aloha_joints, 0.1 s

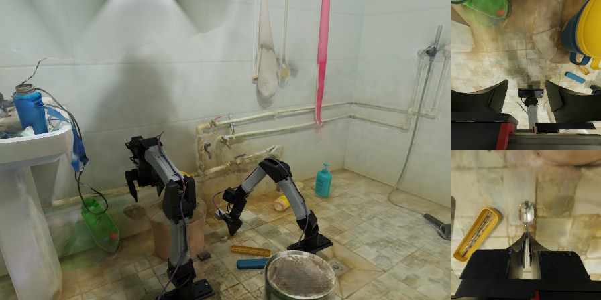R joints 26 126 73 -25 -28 -64, 341 -83 36, -4 51 -86, 100 6 -1, 5. L joints 11 86 110 -88 5 10, 274 353 402, 46 -1 -89, 0 -100 1, 87. Camera -817 584 958, 83 -45 -32, -48 -88 0
[0.190, 1.498, 1.920, -1.529, 0.096, 0.166, 1.00, 0.461, 2.191, 1.272, -0.431, -0.495, -1.109, 0.06]

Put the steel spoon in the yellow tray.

[0.190, 1.498, 1.920, -1.529, 0.096, 0.166, 1.00, 0.520, 1.839, 1.033, -0.379, -0.414, -0.774, 0.00]
